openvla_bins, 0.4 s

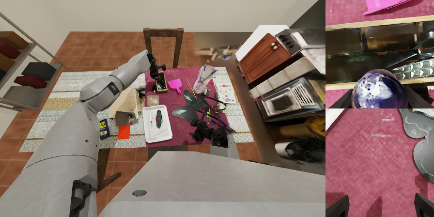R 218 151 643, -34 5 94, 65 -71 28, 69. L -52 -287 832, 26 35 90, 6 92 -38, 52. Base. Head 0 68. Camera 759, 0 -38 -93

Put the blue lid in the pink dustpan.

128 128 128 128 128 128 197 162 127 124 129 114 94 130 128 128 128 128 128
